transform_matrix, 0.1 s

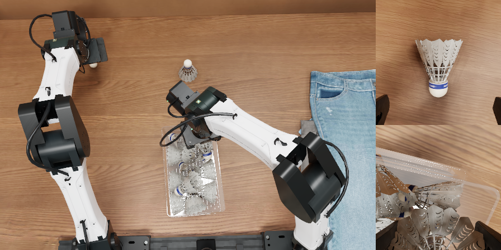R 291 1 90, 9 -1 -100, 29 -95 4, 59. L 566 339 88, 50 8 -86, 17 -99 1, 86. Camera 18 42 939, 34 0 -94, -3 -100 -1
right matrix: 0.952 0.294 0.087 0.291 0.297 -0.955 -0.014 0.001 0.079 0.039 -0.996 0.090; gripper: 0.059
left matrix: 0.847 0.169 0.505 0.566 0.152 -0.985 0.075 0.339 0.510 0.013 -0.860 0.088; gripper: 0.086

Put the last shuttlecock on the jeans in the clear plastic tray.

right matrix: 0.952 0.294 0.087 0.291 0.296 -0.955 -0.012 0.001 0.080 0.037 -0.996 0.090; gripper: 0.074
left matrix: 0.847 0.167 0.504 0.571 0.150 -0.986 0.074 0.339 0.509 0.013 -0.860 0.086; gripper: 0.087
